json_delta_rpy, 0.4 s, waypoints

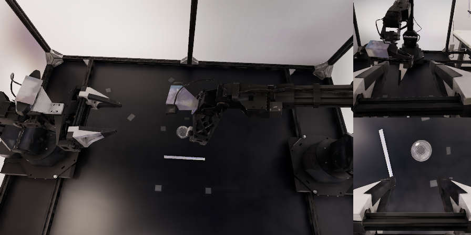R 73 -22 143, 5 26 -96, 99 -16 0, 60. L 3 172 326, 0 -100 4, -100 0 3, 60. Camera -202 17 782, 42 2 -91, 6 -100 0

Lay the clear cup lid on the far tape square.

{"right": {"position": {"x": 15.4, "y": 29.4, "z": -20.1}, "rotation": {"roll": -11.8, "pitch": 2.1, "yaw": -1.7}}}
